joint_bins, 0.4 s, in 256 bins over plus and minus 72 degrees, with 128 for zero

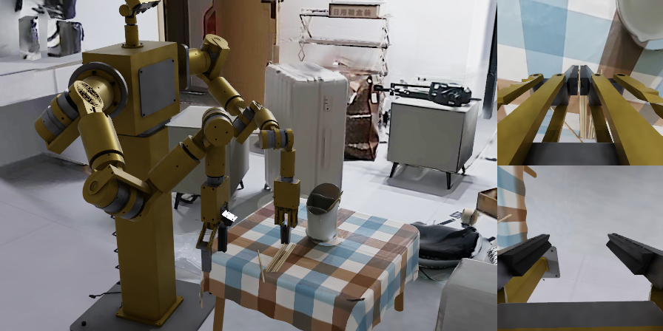R joints -49 41 85 -99 56 135 27, 424 -461 219, -3 0 -100, 2 -100 0, 91. L joints 27 105 -22 -30 -52 82 -146, 451 101 15, 0 0 -100, 100 -5 0, 3. Camera 934 -1617 943, -32 88 -34, 94 34 0

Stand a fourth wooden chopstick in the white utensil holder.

128 128 128 128 128 128 128 255 127 128 128 128 128 129 128 0
